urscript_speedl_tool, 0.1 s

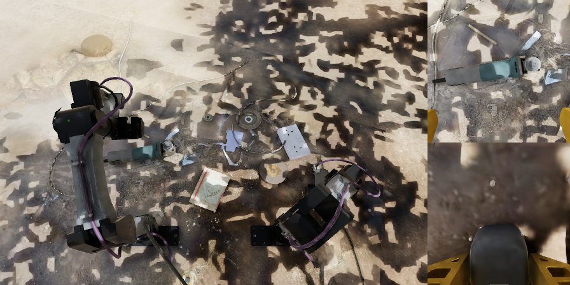R 364 910 240, 0 99 13, 100 1 -8, 41. L -296 621 379, -1 88 47, 100 1 2, 93. Camera 926, -2 88 47, 100 2 0

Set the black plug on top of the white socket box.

speedl(in_tool([0.081, -0.009, -0.108, -0.02, 0.02, -0.02]), a=5) # right
rq_move(178) # right
speedl(in_tool([0.000, 0.000, 0.000, 0.00, 0.00, 0.00]), a=5) # left
rq_move(0) # left
